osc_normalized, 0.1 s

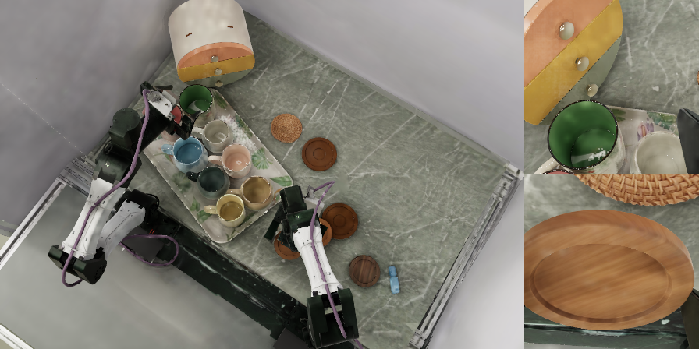R 161 -98 75, 3 2 -100, 12 -99 -2, 90. L 282 316 331, 98 -8 -16, -10 -99 -13, 92. Camera -21 -125 1439, 22 15 -96, 56 -83 0

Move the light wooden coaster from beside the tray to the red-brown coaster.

[0.069, -0.039, 0.006, 0.005, 0.002, 0.063, -0.60, 0.000, 0.000, 0.000, 0.000, 0.000, 0.000, -0.99]
